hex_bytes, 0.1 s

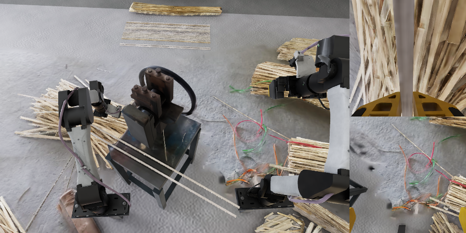R 374 547 427, -1 87 49, 100 -1 4, 94. L -379 987 621, -6 96 27, -21 25 -94, 9. Camera 1144, 0 86 52, 100 0 0

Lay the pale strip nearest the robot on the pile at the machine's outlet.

80080080080080080000081C829896811803809F3C
